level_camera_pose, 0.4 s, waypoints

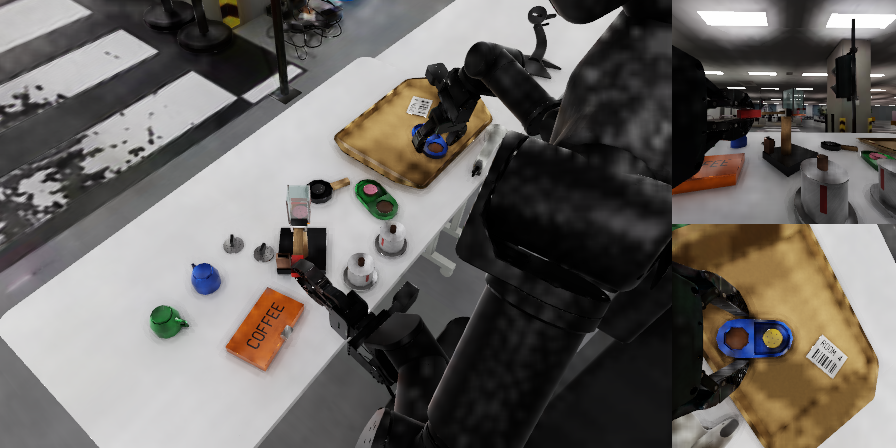R 274 911 989, -9 97 24, 95 0 33, 83. L -68 788 502, -69 -1 72, 0 100 1, 16. Camera 918, 0 79 62, 100 0 0
R568728497491597524595500533083 L483697376431499572500600501016

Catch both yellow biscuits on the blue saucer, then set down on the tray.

R569728497492597524595500532084 L483697376431499572500600501014
